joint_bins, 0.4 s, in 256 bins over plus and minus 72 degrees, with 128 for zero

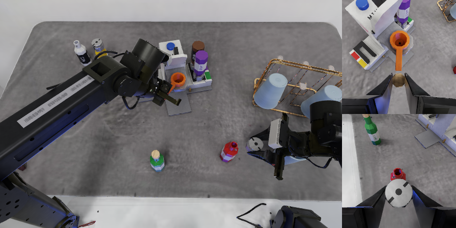R joints -9 62 46 -63 -43 -76, 203 -219 141, 21 65 -73, 95 -32 -2, 39. L joints -39 96 89 -50 -3 -4, 345 40 197, 44 -29 -85, -55 -83 0, 21. Camera -1 -3 726, 46 2 -89, 2 -100 -1

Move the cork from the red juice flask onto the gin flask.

128 128 128 128 128 128 0 154 133 130 131 130 130 0
